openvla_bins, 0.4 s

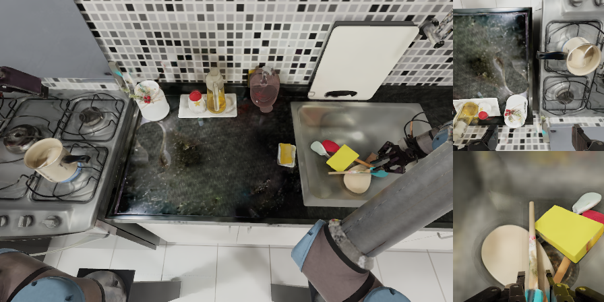R 602 58 936, -45 44 78, -3 -88 48, 25. L -400 -115 459, 3 3 100, -100 -4 3, 88. Camera 944, -1 -48 -88

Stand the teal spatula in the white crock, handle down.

118 136 142 128 128 128 76 128 128 128 128 128 128 255
